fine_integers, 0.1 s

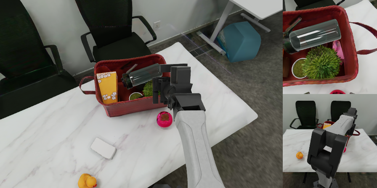R 292 -300 212, 55 -44 -71, -68 -73 -6, 73. Camera 158 5 775, 33 -39 -86, -76 -65 0
29164,-30024,21228,25164,-10238,10701,7257

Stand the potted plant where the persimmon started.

30434,-29677,22653,26477,-8799,11045,7400
